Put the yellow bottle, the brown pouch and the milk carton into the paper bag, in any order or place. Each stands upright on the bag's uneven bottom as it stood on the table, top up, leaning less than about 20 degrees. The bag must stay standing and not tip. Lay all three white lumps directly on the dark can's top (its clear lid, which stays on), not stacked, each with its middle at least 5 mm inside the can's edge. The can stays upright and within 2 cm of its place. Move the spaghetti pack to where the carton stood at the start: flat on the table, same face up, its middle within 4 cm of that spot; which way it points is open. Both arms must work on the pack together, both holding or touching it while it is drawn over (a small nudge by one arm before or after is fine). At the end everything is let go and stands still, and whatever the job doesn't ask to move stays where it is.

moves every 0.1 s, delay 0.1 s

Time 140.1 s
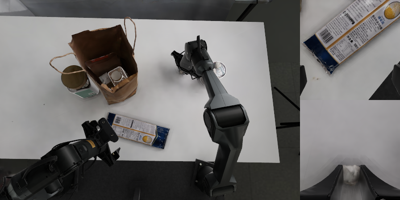C580 R548688319501600502570500428019 L472657243525596515560497420099

R500486498503500500505
R500475498504499501500
R499465499507498501500
R500458497508495500500
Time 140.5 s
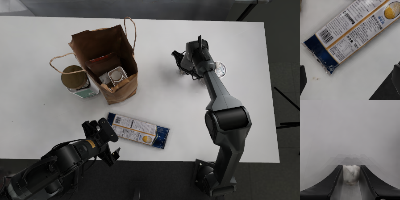C580 R548682319501600505570503429019 L472657243525596515560497420099

R500456495508493500500
R506455493508488498500
R511454491508485497500
R519455489507481496500
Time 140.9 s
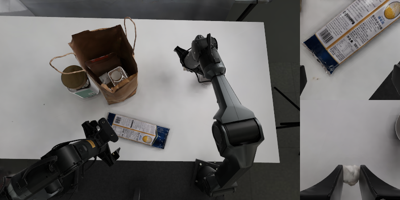C580 R549667317500599514576509436019 L472657243525596515560497420099

R527456488507479495500
R533460486506478494500
R537464486506477493500
R539472486504477493500
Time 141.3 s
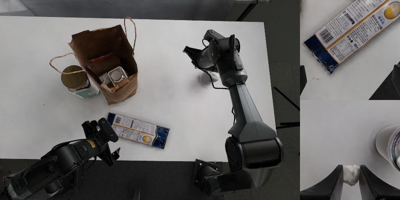C580 R557655314501598521587510452019 L472657243525596515560497420099

R539478486503478493500
R529486490502483494500
R527492490501484495500
R526496491501484496500
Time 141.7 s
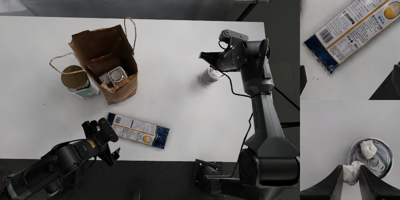C580 R571648310503597524596503473019 L472657243525596515560497420099

R524498492500486497500
R519503495499488498500
R513507497499491499500
R509509497498492500500
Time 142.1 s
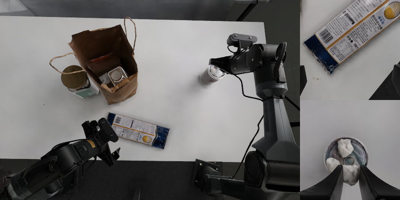C580 R580648307504597523599499486019 L472657243525596515560497420099

R507510498498494500500
R503507500499496501500
R499508501499497501500
R497510501498498501500
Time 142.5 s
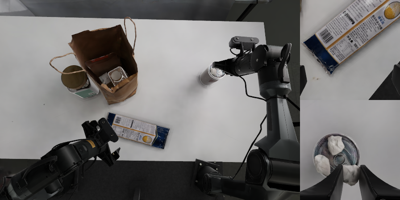C580 R582650307504598521599498490019 L472657243525596515560497420099

R497511501497498502500
R497512501497499502500
R497511501497499502500
R497507501
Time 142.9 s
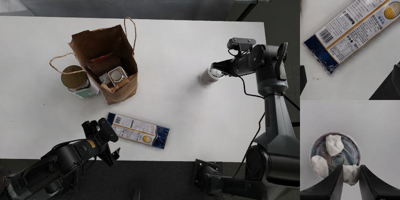C580 R582653307503598517600499490019 L472657243525596515560497420099

R497503501
R497500502
R497499502
R497500502
R497500502
R497500502
R497500502
R497499502
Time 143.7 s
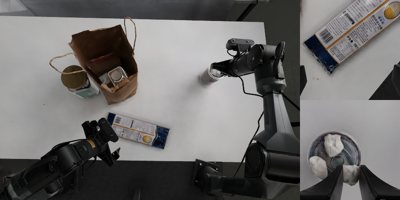C580 R582655307503599516600499490019 L472657243525596515560497420099

R497499501
R498499501
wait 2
R498502502
R497505504501498500500
R498508504
